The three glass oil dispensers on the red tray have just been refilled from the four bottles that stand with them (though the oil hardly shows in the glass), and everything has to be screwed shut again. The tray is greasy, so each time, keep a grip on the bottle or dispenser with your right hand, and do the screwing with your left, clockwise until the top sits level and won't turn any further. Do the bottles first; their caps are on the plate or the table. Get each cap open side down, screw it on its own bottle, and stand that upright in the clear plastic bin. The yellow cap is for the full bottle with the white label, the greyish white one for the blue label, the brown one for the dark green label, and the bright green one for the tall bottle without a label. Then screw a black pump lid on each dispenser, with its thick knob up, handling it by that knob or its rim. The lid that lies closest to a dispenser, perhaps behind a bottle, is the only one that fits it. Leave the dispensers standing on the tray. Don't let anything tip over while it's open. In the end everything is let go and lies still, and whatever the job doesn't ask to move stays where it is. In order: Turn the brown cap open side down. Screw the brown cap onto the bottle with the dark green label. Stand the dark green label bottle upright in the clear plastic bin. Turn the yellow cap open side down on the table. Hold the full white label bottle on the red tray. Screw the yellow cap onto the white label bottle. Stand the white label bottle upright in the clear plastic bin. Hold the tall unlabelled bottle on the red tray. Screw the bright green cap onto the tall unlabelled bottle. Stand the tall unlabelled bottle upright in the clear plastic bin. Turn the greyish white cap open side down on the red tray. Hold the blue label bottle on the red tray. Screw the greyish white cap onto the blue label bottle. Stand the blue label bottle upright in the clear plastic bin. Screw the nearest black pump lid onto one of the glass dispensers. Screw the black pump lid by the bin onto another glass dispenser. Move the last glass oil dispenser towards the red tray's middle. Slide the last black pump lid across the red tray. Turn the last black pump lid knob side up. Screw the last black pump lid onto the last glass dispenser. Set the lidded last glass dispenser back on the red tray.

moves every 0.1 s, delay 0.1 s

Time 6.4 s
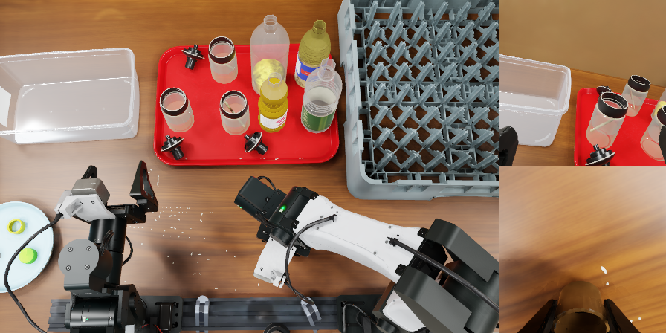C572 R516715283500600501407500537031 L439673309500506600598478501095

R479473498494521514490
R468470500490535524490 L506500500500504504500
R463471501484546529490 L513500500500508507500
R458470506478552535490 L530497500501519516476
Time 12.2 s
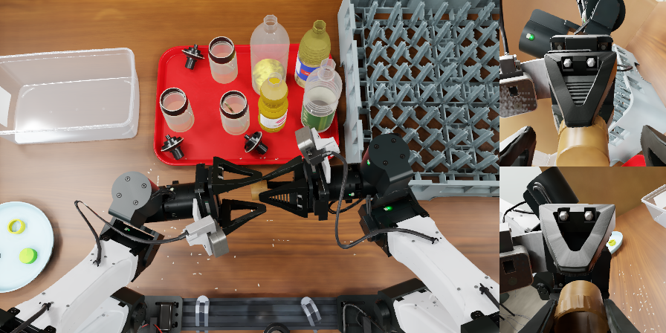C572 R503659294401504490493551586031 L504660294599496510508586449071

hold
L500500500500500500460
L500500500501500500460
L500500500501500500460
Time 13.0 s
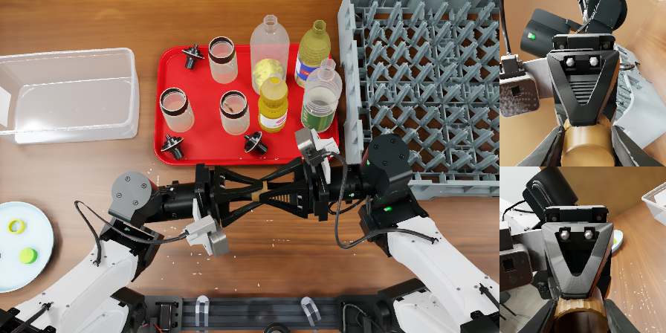C572 R503660294401504490493552585031 L504660294599496510508586449032

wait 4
R499499501501500501522
R499499501501500501522
R500500500500500500519
R500504500497500499500
R499503500
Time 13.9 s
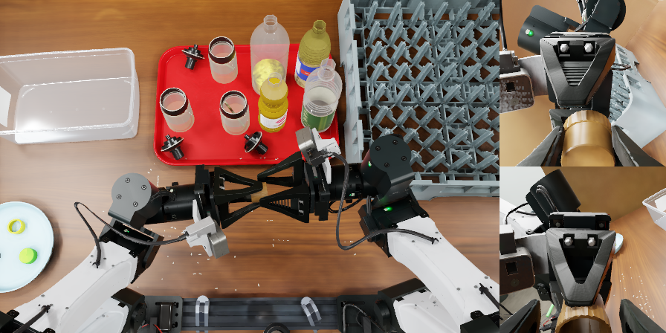C572 R503659294401503490493550586052 L504660294599496510508586449032

hold
R500501499500499500500 L500499500
R500501497501498500500 L500499500501501500490
R505500502508501500500 L497499498500502500490
R510498508515505501500 L495499497498502499490
R522500526518516497500 L486496507493496499490
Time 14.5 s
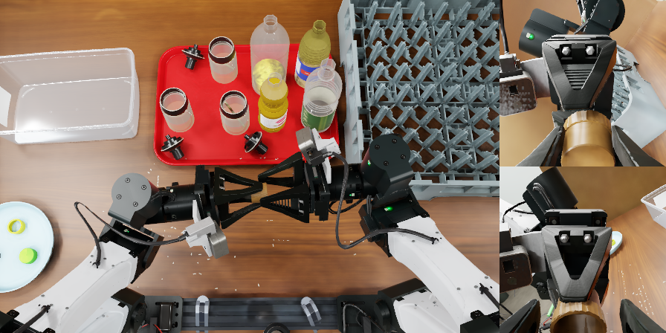C572 R504660296400504492495548587052 L504660293600496509508586449032

R532502540518527493500 L477494518489489498490
R544507556519538488540 L465492539478476497490
R552508566520545484540 L458492555469466495490
R558514572521549482521 L450492563464458493490
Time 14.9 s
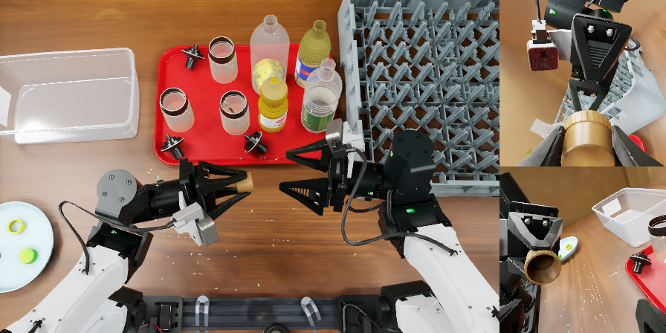C572 R515664306403513520524542587082 L496661300597500524516575436032

R562519573520550481500 L445487566464453491490
R559525568518546482500 L436489557464450490490
R555534561513543484500 L429491549465448490490
R541530547510533488500 L422492533468446490490
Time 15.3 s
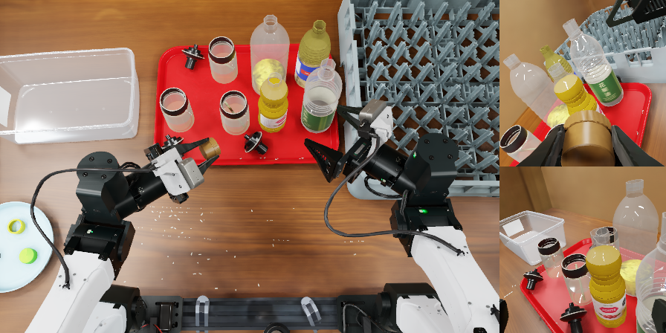C572 R532667328427515566568515572093 L479666317576520561551539423032

R530523535508524491500 L419491522471445490490
R517514520505514494500 L416492504474444491490
R509509509503508496500 L415493492476443492490
R504505502501504497500 L419492476479444495490
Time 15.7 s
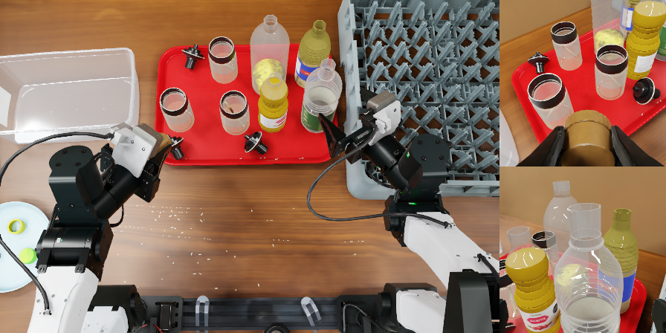C572 R541671339445513583584502555093 L455672318538549579588507453032

R502506500 L423491465481445497490
R501507499 L436491459484453500490
R500507499 L447491457487459501490
R500507498 L463491466491471502490
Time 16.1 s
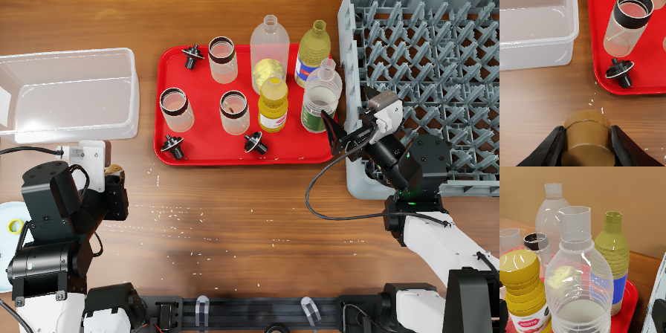C572 R542671340448512584585501553093 L435676303501573569600497502032

R500507498 L474490475495480502490
R499506498 L484487489500488502490
R499505499 L490487497503493502490
R499503499 L493485502504495502490
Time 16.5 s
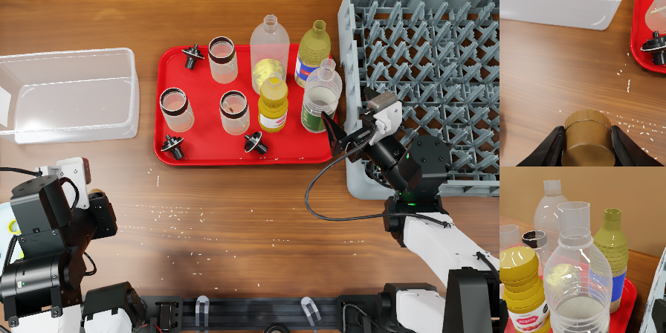C572 R542672340448513585585500552093 L429677294488579560598499520032

R499502499 L494486502504496502490
R499501499 L494486502504497502490
L495487502504498502490
L496489502503498502490
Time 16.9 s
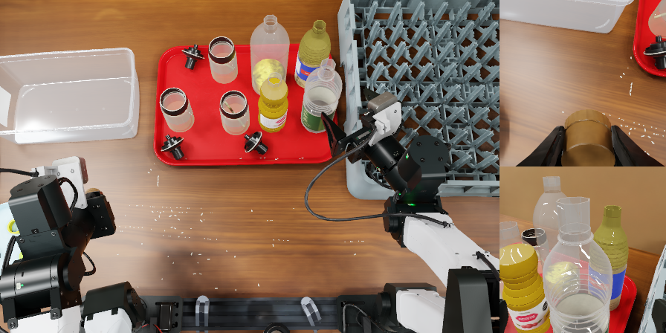C572 R542673339448513585585500552093 L428675294487578561597499523032

L497494501
L498497501
hold
hold
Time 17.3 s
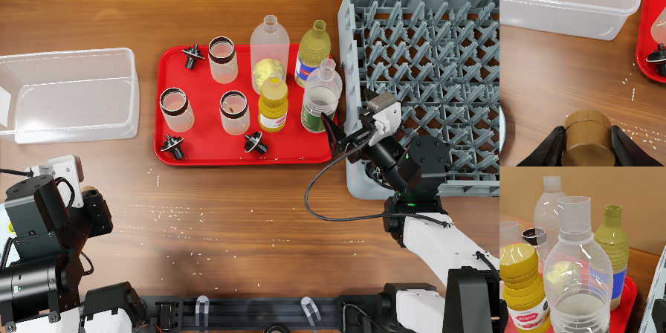C572 R542673339448514585585500552093 L427673295484577562597500524032

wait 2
R499502503500501500500
R499504506499502500500
R495510514499503500500
R491511522500503500500
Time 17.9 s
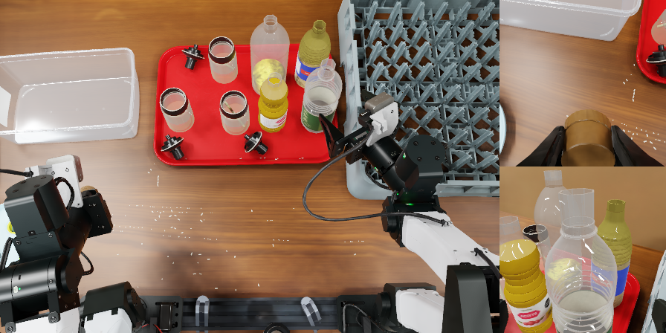C572 R541675340448515584585501552093 L427673295484577562597500525032

R486511528
R484505533503502501500
R487496531506501502500
R490495527505501502500
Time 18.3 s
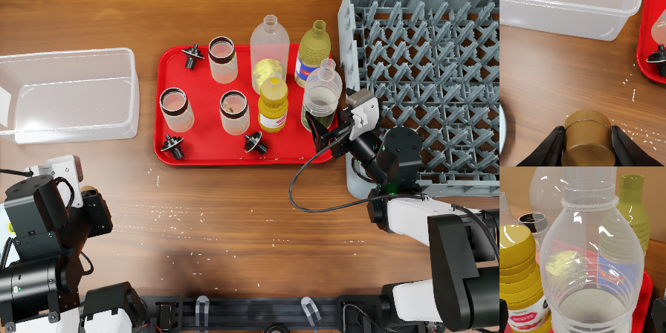C572 R535682346448518583585501553093 L427673295484577562597500525032

R494492520504501502500
R495489516504501502500
R498486512505501502500
R499486511505502502500
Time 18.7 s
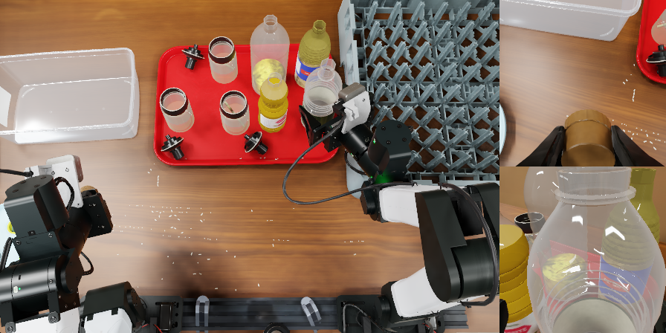C572 R533684349447517583584501554093 L427673295484577562597500525032

R500487511504502502500
R500488510503501502500
R500488510503501502500
R500488510503501502500
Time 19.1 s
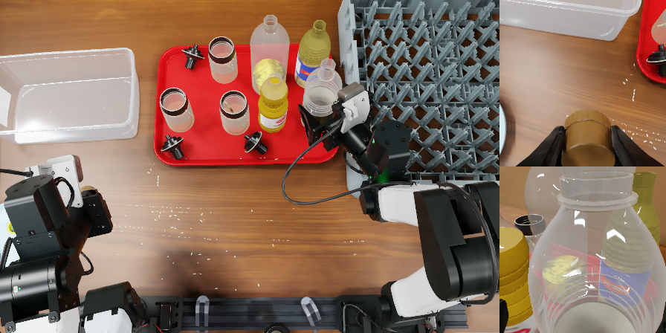C572 R533683349447516583585500553093 L427673295484577562597500525032

R501491508503501501500
R501495504
R501497502
R501498502
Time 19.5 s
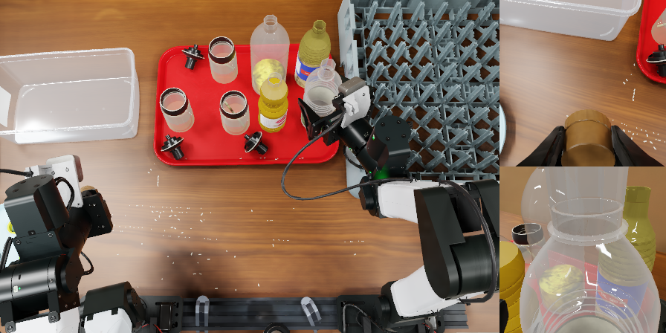C572 R533681351448514584585500553093 L427673295484577562597500525032

R501498501
hold
hold
hold
R501500500500500500460
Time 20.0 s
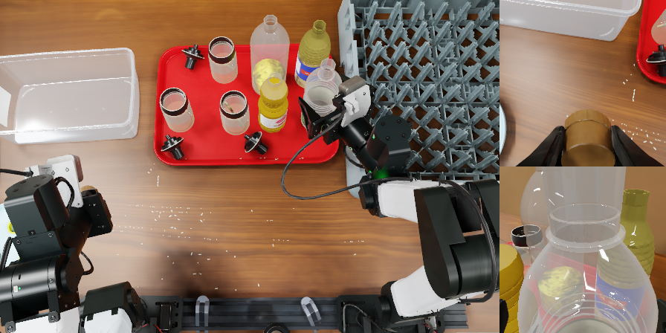C572 R533681352448513584585500553093 L427673295484577562597500525031

R500500500500500500460
R500500500500500500460
R499500499500500500460
R500501499500500500460
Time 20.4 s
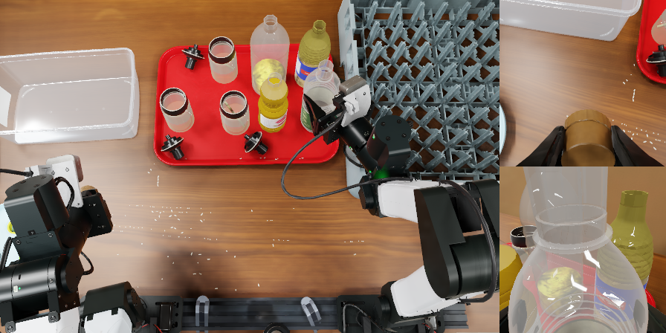C572 R533681352448513584585499552070 L427673295484577562597500525031

R500501500500500500460
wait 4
R500496500
R500492500501500500490
R500476497502499501490
R500461495504499501490
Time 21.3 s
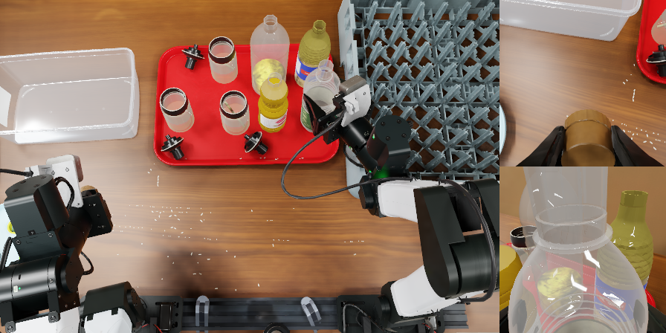C572 R533681352448514584585500552070 L427673295484577562597500525031

R500440484506498501490
R500422478509497502490
R496419469510496502490
R490427463508494502490
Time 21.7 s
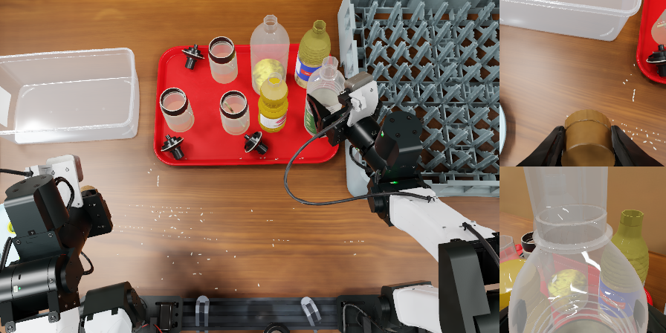C572 R534670346448517584585501553070 L427673295484577562597500525031

R476452460505490501490
R462469459503487501490
R449484461502486501490
R444494463502487501490
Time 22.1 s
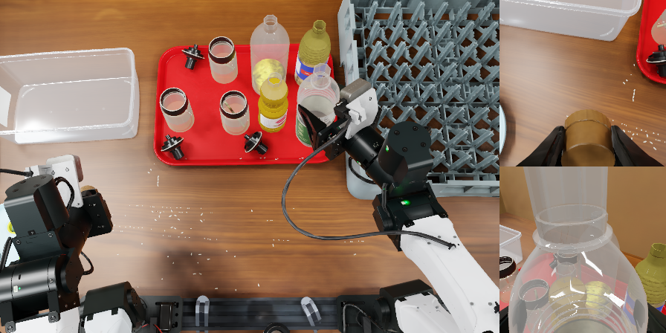C572 R525658334439516578579501562070 L427673295484577562597500525031

R441505466501489500490
R441514469500491500490 L500500499500499499490
R439526471498492499490 L501493501502491492490
R438533472497493498490 L503486504503484486490
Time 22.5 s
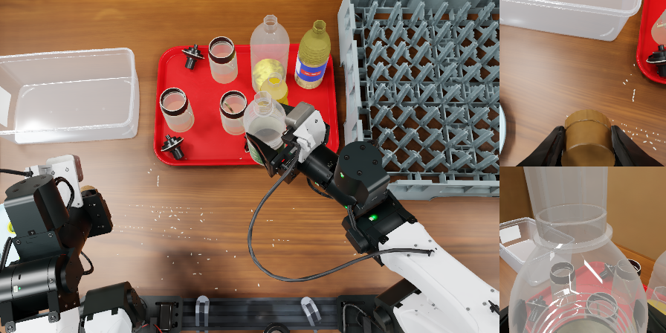C572 R501658322425513565566499575070 L427673295484577562597499526031

R437533470498493498490 L515473507502476477490
R437530470499493498490 L527465508500471469490
R446527474500493499490 L539458509496467465490
R453520479501494501490 L547456508492464463490
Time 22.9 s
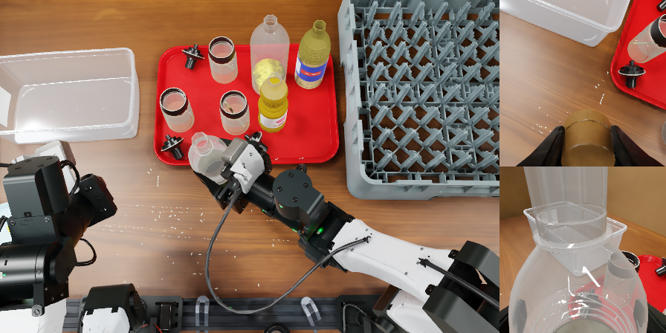C572 R478671311418518554555499584070 L435663297492580559588479541032

R469517488501497503490 L552464507487460464490
R480519492501498502490 L553472506483456464490
R491517498501500502490 L549487507478450469490
R496514499501500502490 L548497509475446472490
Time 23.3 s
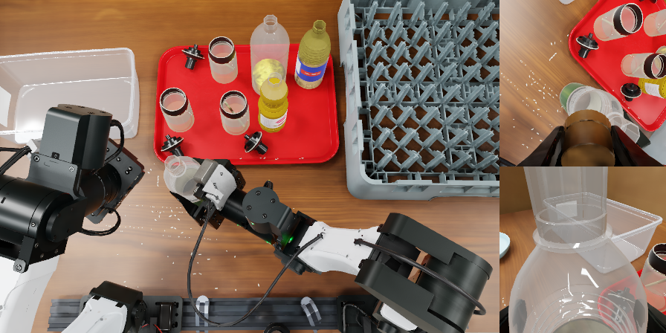C572 R468680306415517549550499587070 L454651300505590543560463571032

R498507498501500502490 L544508508475451480490
R500506497501500501490 L541511506477458486490
R501506497 L531511502483472492490
R502506496 L522510499488483496490
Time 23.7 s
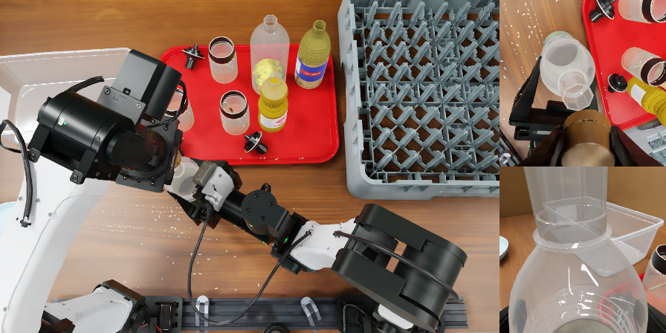C572 R467682307414513550550499586070 L469652304508597521518478596032

R502505496 L511505495493491498490
R502505496 L505503494496495499490
R502505496 L501502494497497500490
R502505496 L500502494497499501490
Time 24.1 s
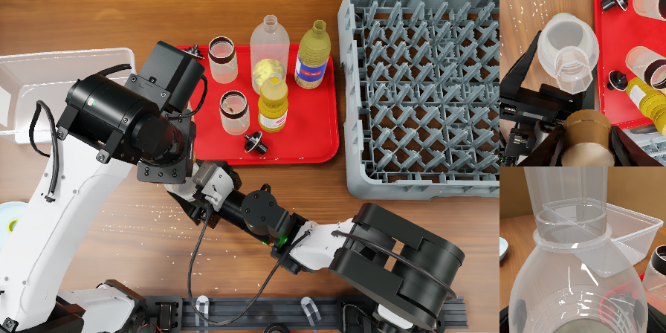C572 R467682307415512550551499586070 L473654305509598516506483598032

R502505496 L500502494
R502505497 L500502494
R502505497 L500502497
R501505497 L500502498
